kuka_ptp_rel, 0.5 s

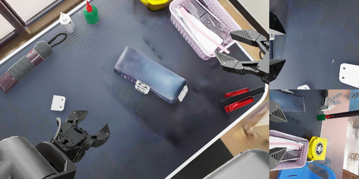R joints -15 -116 85 -150 -57 -28 -34, 297 -301 179, 78 21 -59, 28 -96 3, 61. L joints -93 56 -108 -132 -87 -49 -21, 328 93 90, 19 -44 -88, 91 40 0, 59. Camera 203 43 960, 16 -10 -98, -55 -83 0

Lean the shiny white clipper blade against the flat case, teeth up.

R: GRIP(61.6)
L: PTP_REL {A1 -2.22, A2 11.30, A3 -2.52, A4 -3.14, A5 -13.51, A6 -1.64, A7 14.32}
L: GRIP(60.1)
